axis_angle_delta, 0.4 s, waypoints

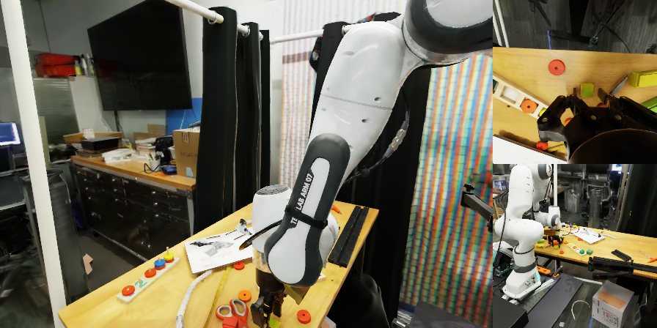R 439 113 21, 0 0 -100, -19 98 0, 52. Camera 118 473 539, 72 -65 -24, -68 -73 -3

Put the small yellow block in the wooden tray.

position: -0.2 0.0 0.0; rotation: -0.03 0.82 0.57 0.2; gripper: 4.8
